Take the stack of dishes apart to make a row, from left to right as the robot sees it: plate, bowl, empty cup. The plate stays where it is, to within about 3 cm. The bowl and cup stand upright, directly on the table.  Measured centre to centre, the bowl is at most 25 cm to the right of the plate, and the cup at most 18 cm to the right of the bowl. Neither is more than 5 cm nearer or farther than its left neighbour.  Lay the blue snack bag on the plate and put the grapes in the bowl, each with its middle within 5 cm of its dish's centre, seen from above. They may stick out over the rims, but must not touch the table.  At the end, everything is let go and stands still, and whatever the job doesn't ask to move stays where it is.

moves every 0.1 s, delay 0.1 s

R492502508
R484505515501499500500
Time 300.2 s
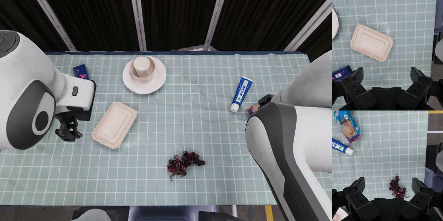C569 R566644287501600499494499400085e557559170 L440647296501600499495499400085e432560179

R467510531501498500500
R452516544500497501500
R440522556499497501500
R434527564498497501500
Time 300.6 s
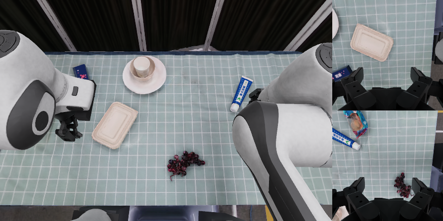C569 R554646297501600505499505400085e557556179 L440647296501600499495499400085e432560179

R432529569498497501500
R432530570498497502500
R432529570498497502500
R433528569498497502500
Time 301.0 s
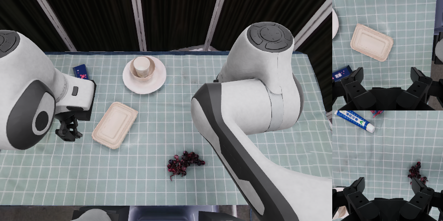C569 R535653316501600506504506400085e556553200 L440647296501600499495499400085e432560179

R433527569499497502500
R434527569499497501500
R436529569500497500500
R436530569500497500500
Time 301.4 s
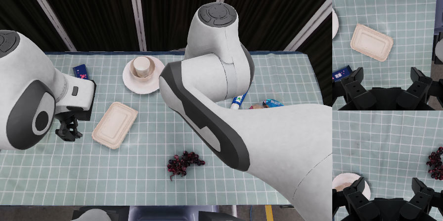C569 R518658331499600507508507401085e553554220 L440647296501600499495499400085e432560179

R436533569500497500500
R435534569500497500500
R435537569501497500500
R435539569501497499500
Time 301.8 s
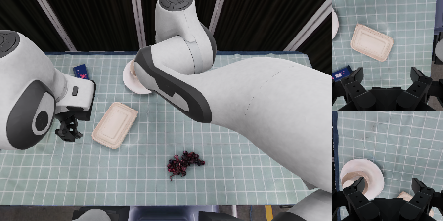C569 R500665349498600508513509401085e548563242 L440647296501600499495499400085e432560179

R438544567501497499500
R441548564501497499500
R454549553
R466548543500499498500
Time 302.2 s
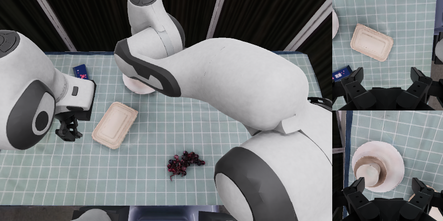C569 R480678367496599511518511402085e541578260 L440647296501600499495499400085e432560179

R481538530
R491528520
R497515512
R500507507
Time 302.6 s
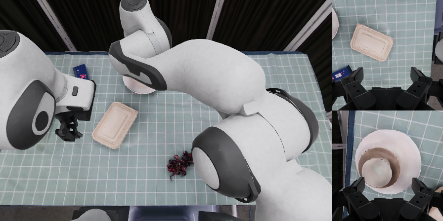C569 R477687372496599510518511402085e537587267 L440647296501600499495499400085e432560179

R501503505
R501502503
R501504502
R501505502
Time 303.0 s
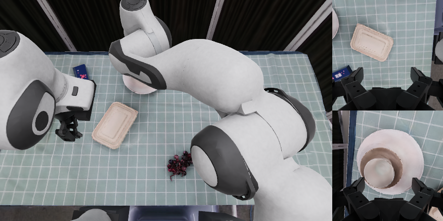C569 R477686372497599511518511402085e537588268 L440647296501600499495499400085e432560179

R500505502
R499504502
R499504502
R500502502
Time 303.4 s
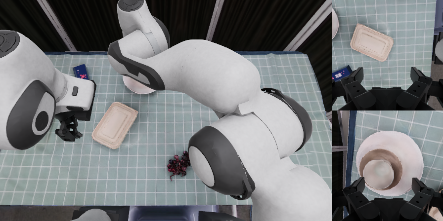C569 R477687373499599510518511402085e536588268 L440647296501600499495499400085e432560179

hold
hold
hold
hold
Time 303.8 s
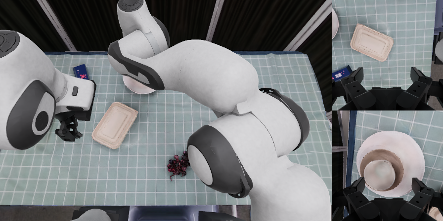C569 R477687373499599511517511402085e536589268 L440647296501600499495499400085e432560179

hold
hold
R499504495500499501460
R497508491500499501460
R497515492500499501460
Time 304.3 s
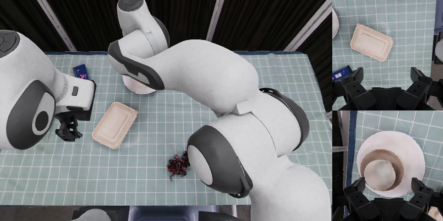C569 R477688373499599510518510402061e536589269 L440647296501600499495499400085e432560179

R497520493500499501467
R497525496501500501481
R498527498501500501492
R499524499
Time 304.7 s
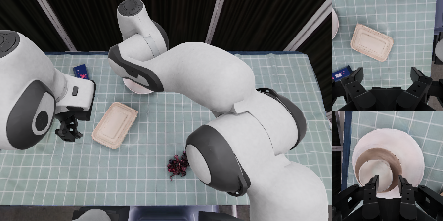C569 R476694372499600509518509402034e535591270 L440647296501600499495499400085e432560179

R500520500
R500512500502500501466
R500506500502500501466
R499502500502500501467
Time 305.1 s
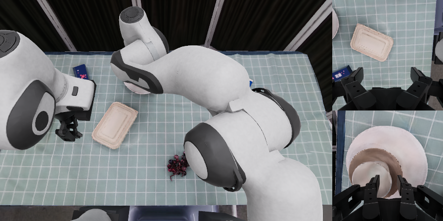C569 R476698372499600509518509402011e535593271 L440647296501600499495499400085e432560179

R499500500502500501482
hold
R499500500502500501495
R500501499502500500495
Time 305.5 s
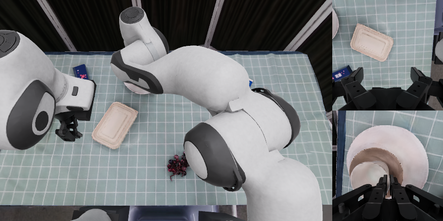C569 R476698372498599510518510402005e535593271 L440647296501600499495499400085e432560179

R501501498
R502501497
R502500496
R502500496
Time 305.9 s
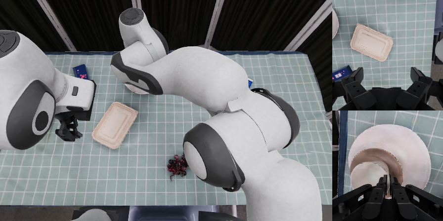C569 R475698372498599511518512402005e535593270 L440647296501600499495499400085e432560179

R503492496
R502483496
R502467497
R502452498
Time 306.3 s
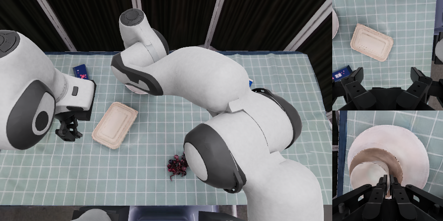C569 R476696372498599512518512402005e535591269 L440647296501600499495499400085e432560179

R502447497
R501449495
R499465494
R497481494497500502495
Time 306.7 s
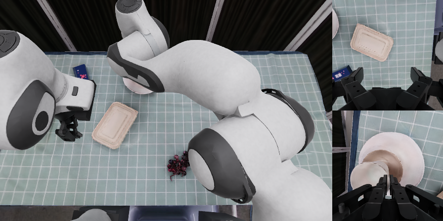C569 R477682373500599514518514403005e536586266 L440647296501600499495499400085e432560179

R496493494496500502495
R496499494496500502495
R496499494496500502495
R495498496496500503495
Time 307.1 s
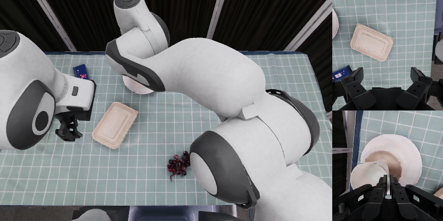C569 R477681372500599513518513402005e536585265 L440647296501600499495499400085e432560179

R495497497497499503495
R496496500
R498496502
R500496503
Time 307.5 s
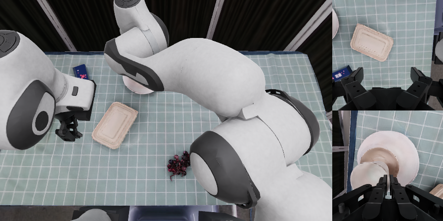C569 R476681370498599511517511402005e536585265 L440647296501600499495499400085e432560179

R501497504
R501499503
hold
R499502500
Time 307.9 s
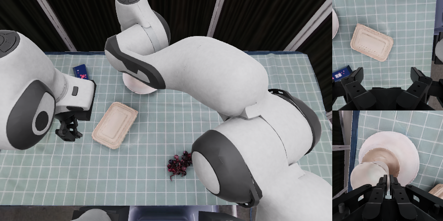C569 R477680371498599511518511402005e537584266 L440647296501600499495499400085e432560179

R498502500
R498502500
R499502500
R500502501
R500502501
R500502501
R500502501
hold
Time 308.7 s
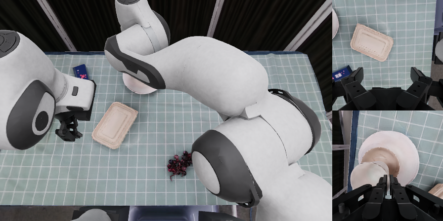C569 R476680371498599510518511402005e537585266 L440647296501600499495499400085e432560179

hold
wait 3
R510500501
R520500500
R542500499
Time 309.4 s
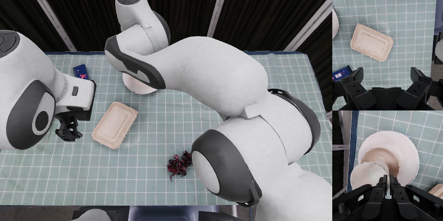C569 R478681372498599510518510402005e539584266 L440647296501600499495499400085e432560179

R561499497
R578498492
R587495487
R590493482
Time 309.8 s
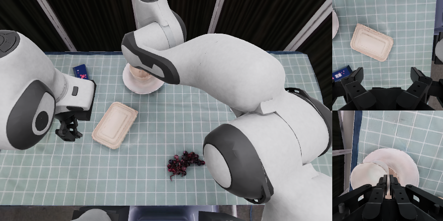C569 R495682375497599510518510402005e544582265 L440647296501600499495499400085e432560179

R589492478
R587493477
R585494476
R583495477
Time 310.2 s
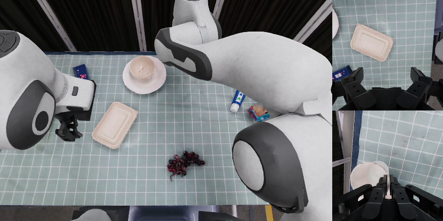C569 R522681374497599510518510402005e554575261 L440647296501600499495499400085e432560179

R582495478
R572496480
R563496481
R552502482
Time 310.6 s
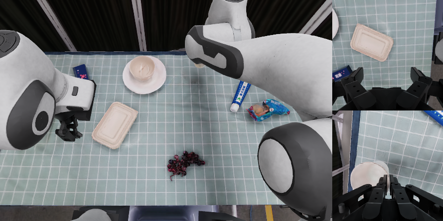C569 R546681372497599510518510402005e561572258 L440647296501600499495499400085e432560179

R545508483
R533519484
R525528484
R513537486
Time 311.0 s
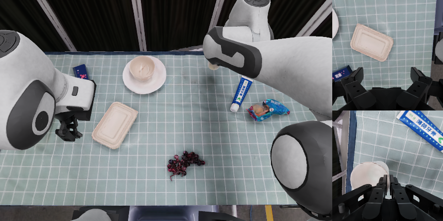C569 R558684370498599510518510402005e565572257 L440647296501600499495499400085e432560179

R506543489
R502540492
R501535494
R502525495
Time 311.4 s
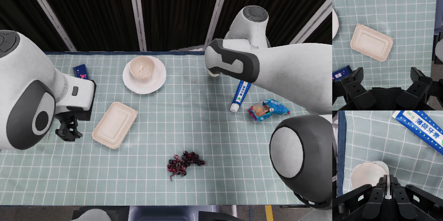C569 R559697369496599510517510402005e566575261 L440647296501600499495499400085e432560179

R503518495
R503510495
R503504495
R503501495
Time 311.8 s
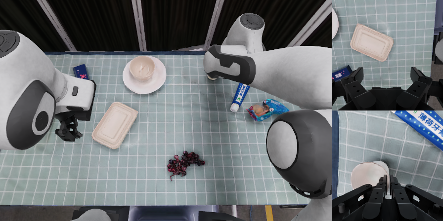C569 R559700369496599510517510402005e566577262 L440647296501600499495499400085e432560179

R503501495
R503501495
R503501495
R503501494
R502500494
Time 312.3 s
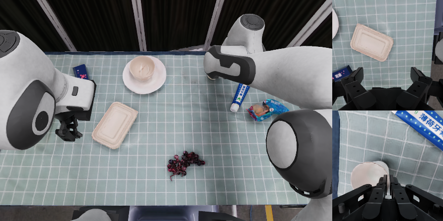C569 R559701369496599510517511402005e566577263 L440647296501600499495499400085e432560179

R502499495
R501497496
R501497496
R501497497
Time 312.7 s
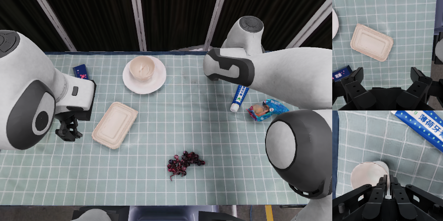C569 R560701368497599511519511402005e566576262 L440647296501600499495499400085e432560179

R501497498
R500498499
hold
hold
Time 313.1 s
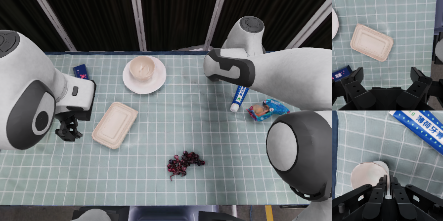C569 R560700367498599511519511402005e566576262 L440647296501600499495499400085e432560179

hold
hold
R500500501500501500521
R500500501500501500521
R500500501500501500521
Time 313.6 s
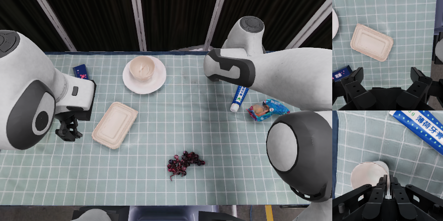C569 R560700367498599511519511402016e566576261 L440647296501600499495499400085e432560179

R500499501500501500510
R500489499
R500479498
R491465496500499500500
